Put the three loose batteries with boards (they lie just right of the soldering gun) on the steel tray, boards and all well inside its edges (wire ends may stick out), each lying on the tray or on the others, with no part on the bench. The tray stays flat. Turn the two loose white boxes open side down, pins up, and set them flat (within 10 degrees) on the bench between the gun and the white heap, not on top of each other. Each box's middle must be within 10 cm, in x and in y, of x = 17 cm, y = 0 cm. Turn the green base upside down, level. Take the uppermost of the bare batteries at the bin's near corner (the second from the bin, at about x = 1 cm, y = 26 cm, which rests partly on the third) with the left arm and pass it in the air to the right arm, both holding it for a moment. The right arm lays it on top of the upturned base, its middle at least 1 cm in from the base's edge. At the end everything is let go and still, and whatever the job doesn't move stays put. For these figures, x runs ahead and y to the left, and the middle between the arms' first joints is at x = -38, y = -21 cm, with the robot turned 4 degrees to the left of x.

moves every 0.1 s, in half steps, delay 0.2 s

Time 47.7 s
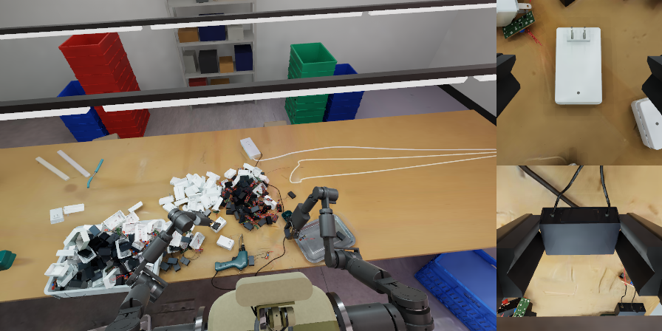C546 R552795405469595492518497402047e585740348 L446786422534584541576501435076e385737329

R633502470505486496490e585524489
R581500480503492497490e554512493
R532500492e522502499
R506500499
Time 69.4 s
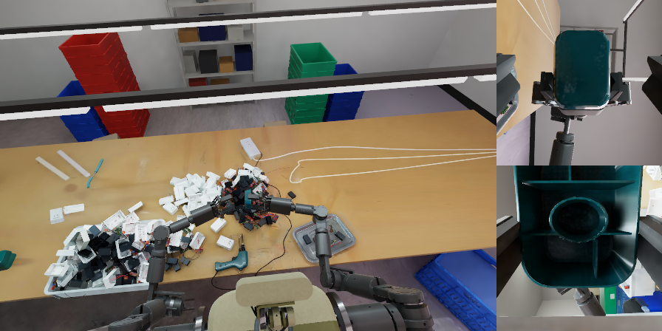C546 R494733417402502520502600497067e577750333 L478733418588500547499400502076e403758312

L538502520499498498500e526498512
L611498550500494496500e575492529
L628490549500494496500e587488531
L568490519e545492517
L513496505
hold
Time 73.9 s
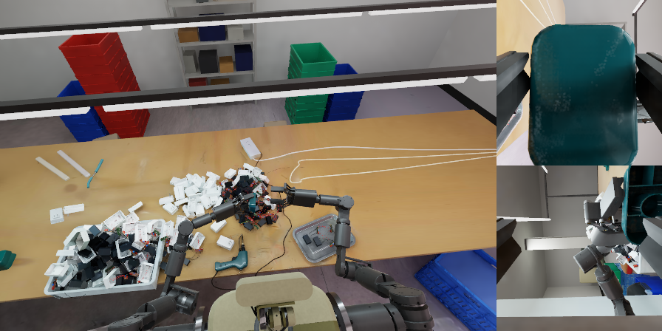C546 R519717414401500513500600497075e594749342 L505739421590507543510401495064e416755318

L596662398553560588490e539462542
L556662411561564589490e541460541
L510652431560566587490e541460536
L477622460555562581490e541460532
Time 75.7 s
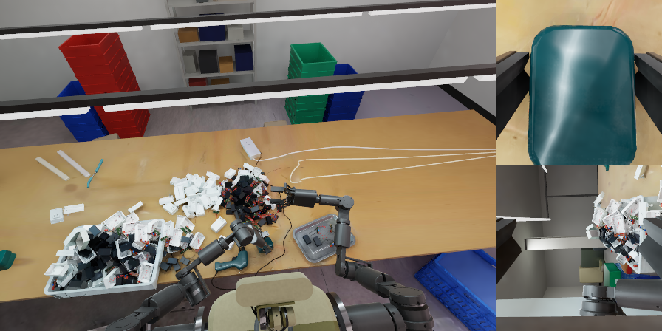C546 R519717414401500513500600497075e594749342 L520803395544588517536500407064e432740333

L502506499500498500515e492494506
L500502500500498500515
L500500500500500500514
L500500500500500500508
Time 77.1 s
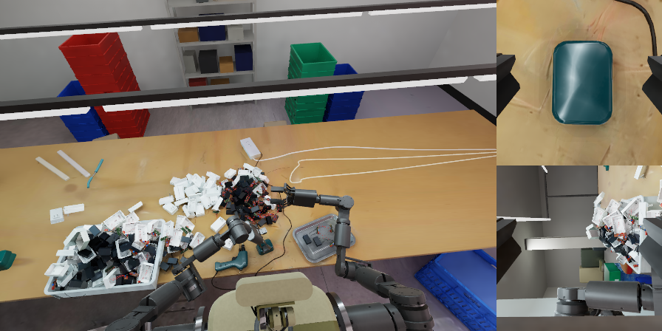C546 R519717414401500513500600497075e594749342 L517784393543588518537501407076e428734338

L496440500e488456527
L497470499e487470519
L498492501
hold
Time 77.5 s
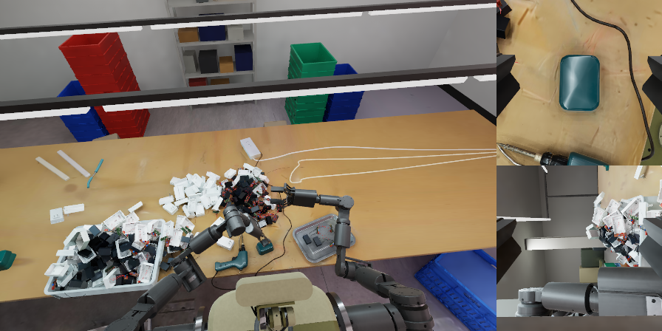C546 R519717414401500513500600497075e594749342 L516771392544588518537501407076e428728342

hold
L483508501500502504500e492500502
L434526504501508513500e468506502
L370546505501512522500e436514499
L315560499498516529500e407518494
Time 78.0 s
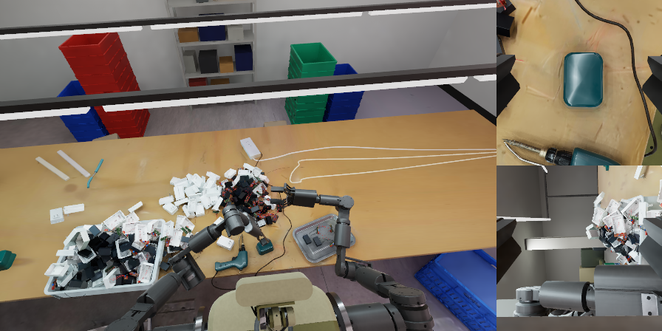C546 R519717414401500513500600497075e594749342 L512772393541589517535502406076e425727343

L271564486495522537500e387514488
L244556470492526541500e376508480
L239538455491528542500e372502471
L242522440486526542500e376494465
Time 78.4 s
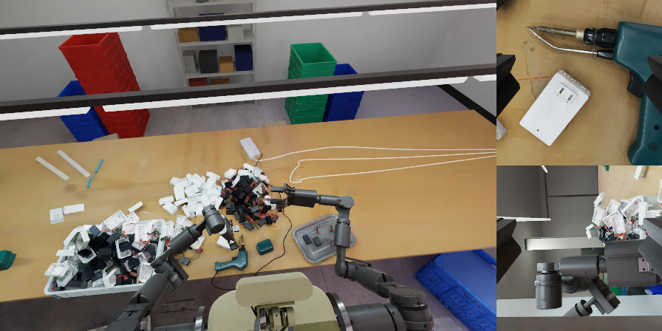C546 R519717414401500513500600497075e594749342 L463785390517598510515507401076e402729340

L264504432484526536500e388488461
L307492435485522529500e407484461
L351488445487516524500e430484468
L413490465491510513500e460490479
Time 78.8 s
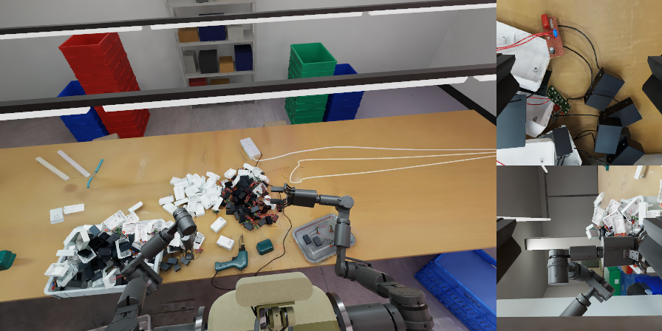C546 R519717414401500513500600497075e594749342 L413786377491600498494498400076e380728333

L467496486497502503500e483496492
L494500496
hold
hold
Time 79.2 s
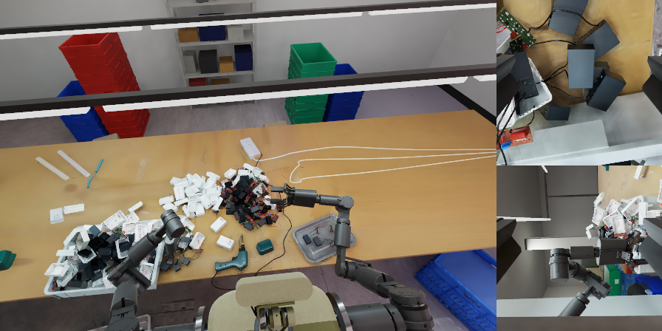C546 R519717414401500513500600497075e594749342 L403785372485599495490493401076e372727330

hold
L500500500500500500463
L501500502500500500463
L500500500500500500472
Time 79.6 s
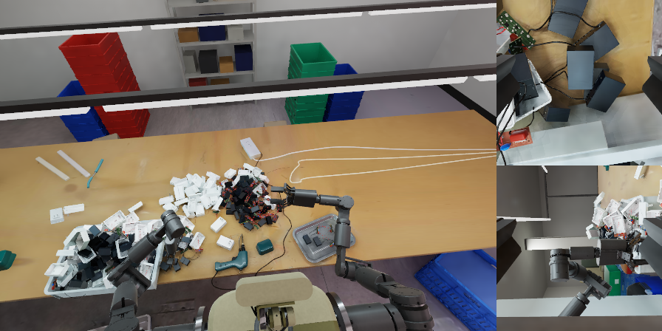C546 R519717414401500513500600497075e594749342 L403785372486599495490493401072e372727330

L500500500500500500492
L500500500498500501507
hold
hold
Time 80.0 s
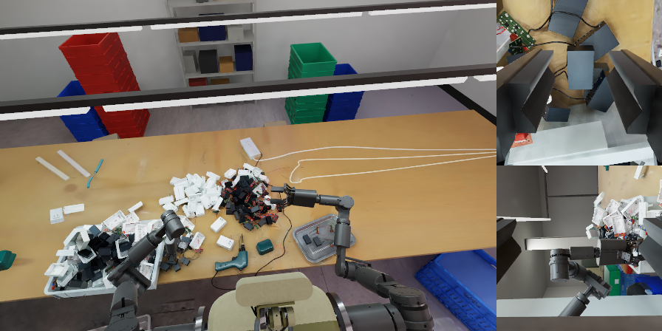C546 R519717414401500513500600497075e594749342 L403785372485599495490493401037e372727330

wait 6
L494532501e494514487
L479590498500496500500e485536463
L474602492e483540457
L488550492e492520477
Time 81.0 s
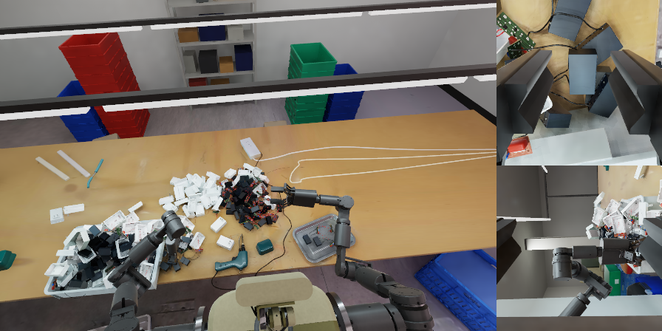C546 R519717414401500513500600497075e594749342 L402790372486599494491493401038e372728329

L498510496
hold
hold
hold
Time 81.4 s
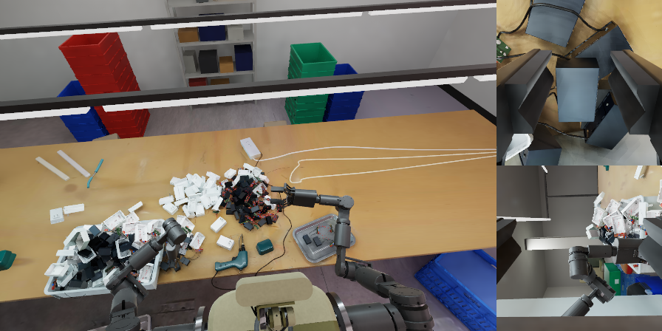C546 R519717414401500513500600497075e594749342 L400801371486599493492492401038e370733324

L499500503503502501500
L498498505
L500498504
hold
L501500502500500500462
L498500501500500500462
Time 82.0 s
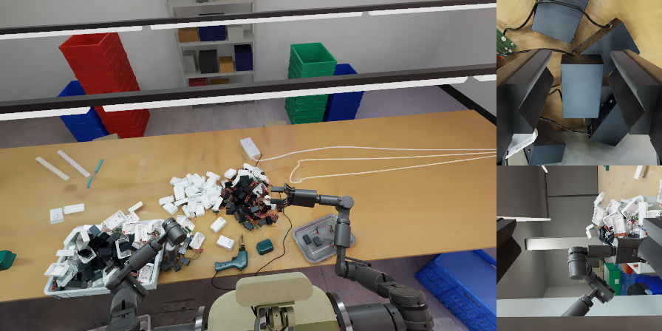C546 R519717414401500513500600497075e594749342 L399800372485599495492493401038e370733324

L498500501500502500474
L500500500500502500474
L500500500502500499474
L514486496
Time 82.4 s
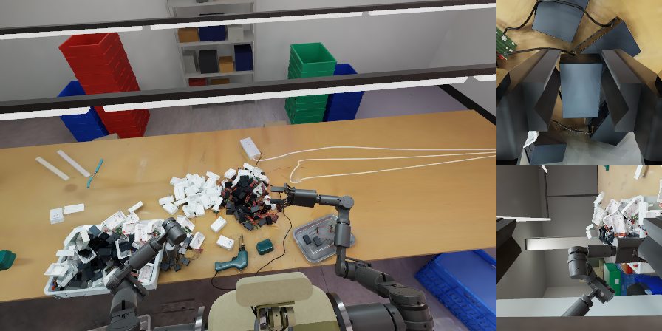C546 R519717414401500513500600497075e594749342 L399800372485599495491493401027e370732325

L527472492
L536448479
L543426469
L534436482
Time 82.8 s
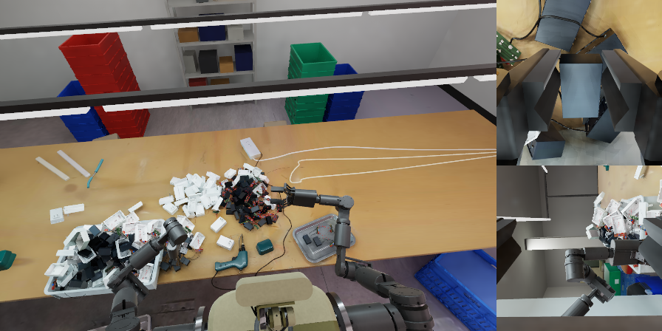C546 R519717414401500513500600497075e594749342 L403795370485599495492494401027e372732326

L525450497
L513474500
L504494500
hold
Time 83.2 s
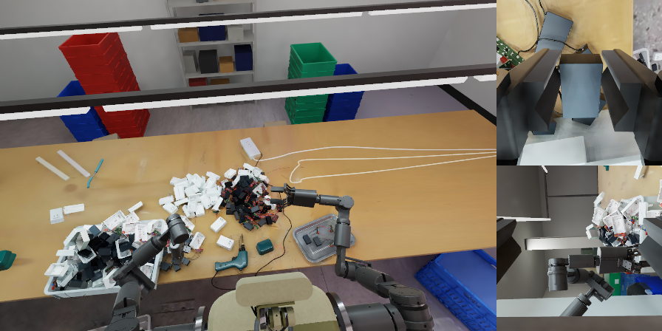C546 R519717414401500513500600497075e594749342 L410783368485599496491494401027e376729331

hold
L508500503498500496490e503498503
L533498515497500488490e510496508
L570494534497500475490e523494516
L606484548497500460490e532492521
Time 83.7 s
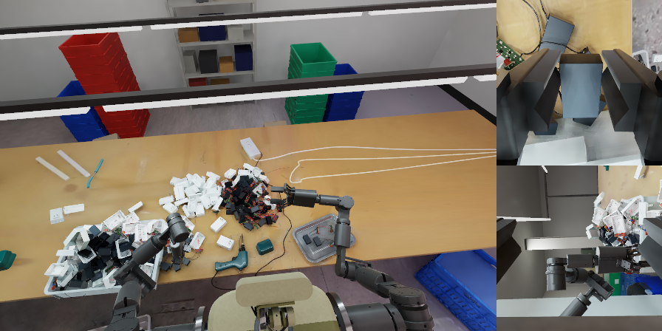C546 R519717414401500513500600497075e594749342 L412783368487599494491493401027e377729332

L637468558495498447490e540488525
L661446569496498438490e549484530
L680422576497498431490e557480533
L692390581498496424490e561476532
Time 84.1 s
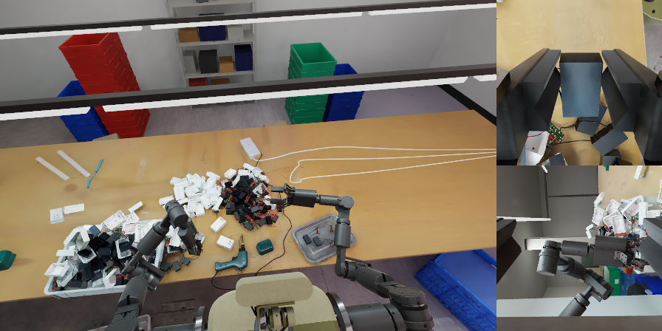C546 R519717414401500513500600497075e594749342 L441777381526596491489493401027e386726337

L690364582498494419490e563474531
L674346581498492419490e563472526
L655334578500490423490e561472523
L628336573498488428490e559472519
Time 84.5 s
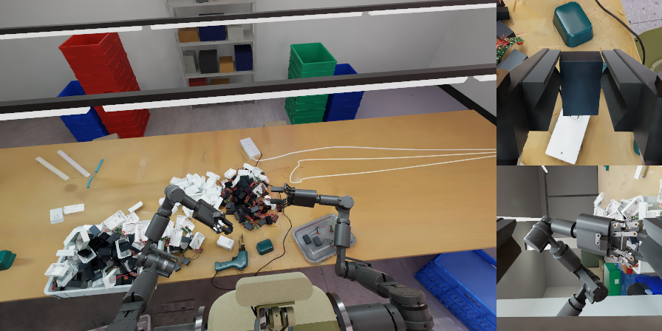C546 R519717414401500513500600497075e594749342 L476754396571570491490498401027e397722343

L602350563496488438490e553474515
L573378554495490450490e544476510
L551408540497492464490e535480508
L528446522497494479490e519492502
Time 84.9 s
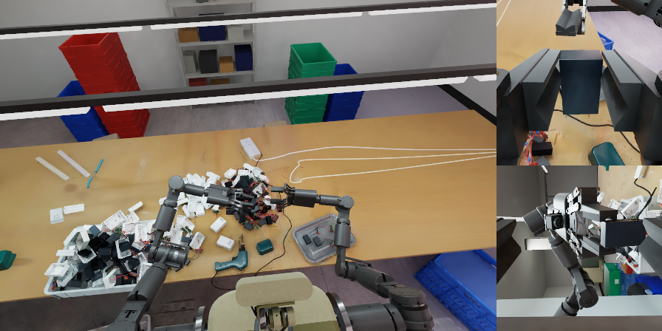C546 R519717414401500513500600497075e594749342 L504719412597523498498499400027e409716347

L510480507499498494490e504498500
hold
hold
hold
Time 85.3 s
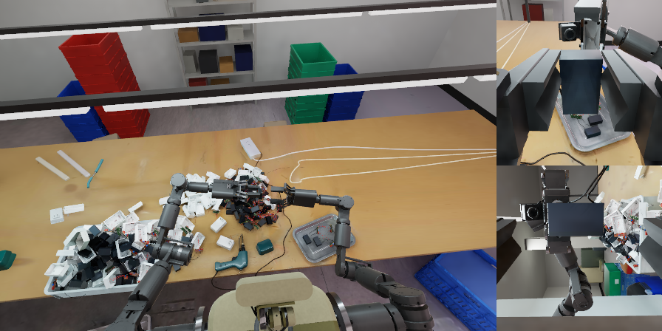C546 R519717414401500513500600497075e594749342 L508712415599514500500498400027e413714348

hold
R479500503e489496501
R441496505499500503500e466492498
R435492503e463492495
R468494502e481494498
R494498501
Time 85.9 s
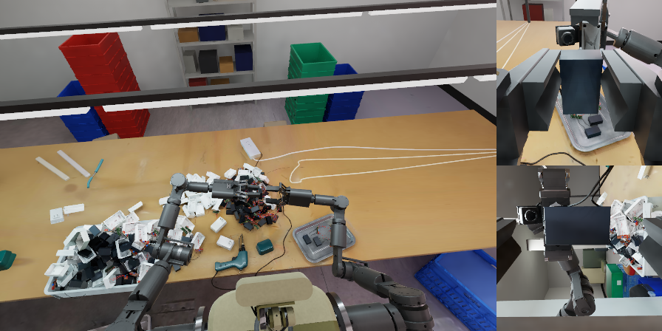C546 R509716415401499513498600497075e590749342 L508712415599514500501498400027e413714348

hold
hold
hold
R500500500500500500460
R500500500500500500460
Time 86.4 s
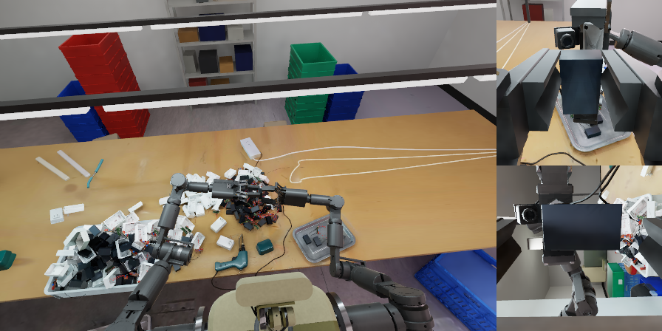C546 R508715414401499513499600497075e588748342 L508712415599514500501498400027e413714348

R500500500500500500460
R500500500500500500460
R500500500500500500460
R500500500500500500460
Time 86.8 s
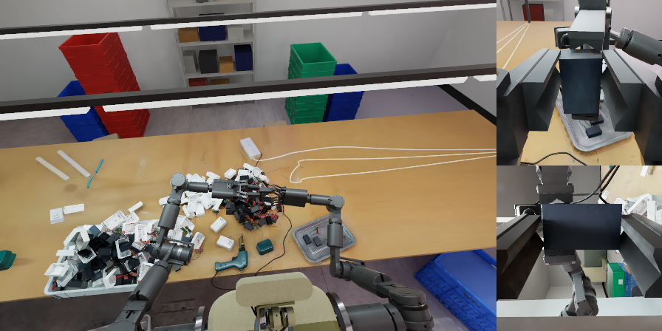C546 R508715415401499513498600496050e588748342 L508712415599514500501498400027e413714348

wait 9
L500500500499500498518
L500502500500500500518
L500500500500500500517
R500500500500500500460 L498500501502500499506
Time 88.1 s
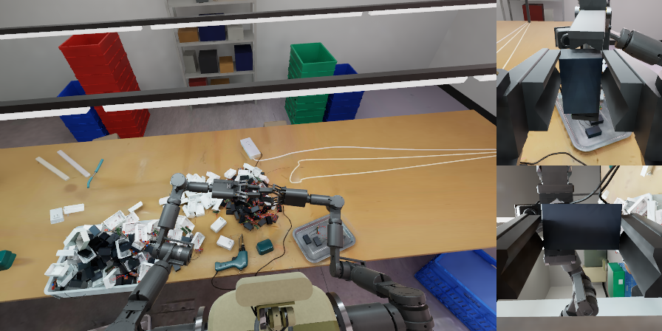C546 R508715414401499513499600496049e588748342 L508712415599514500501497400033e413714348

R500500500500500500460
R500500500500500500460
hold
L489498501
